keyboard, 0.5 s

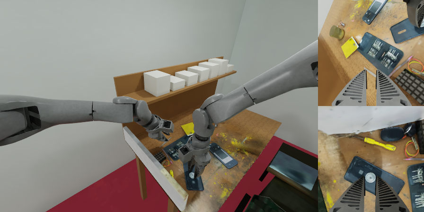R 168 597 380, 0 100 0, -44 0 90, 30. L 46 525 552, 40 82 42, -21 53 -82, 26. Base. Camera 618, 0 50 87, 100 0 0

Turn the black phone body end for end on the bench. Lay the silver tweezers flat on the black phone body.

R> d12 r27 w4 e10 z49 L> a4 f5 w12 k7 q16 l9
